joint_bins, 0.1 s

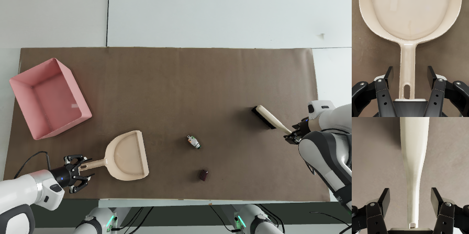R joints -2 -4 -9 -133 -11 124 -49, 461 -525 86, -12 -12 -99, 71 -70 0, 62. L joints -15 -45 15 -169 -10 131 84, 318 368 95, 9 -31 -95, -97 -22 -2, 62. Camera 456 -1 756, 12 0 -99, -1 -100 0

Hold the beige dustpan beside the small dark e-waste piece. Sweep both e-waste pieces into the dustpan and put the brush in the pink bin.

128 129 128 127 128 129 128 178 127 130 128 128 128 129 128 179
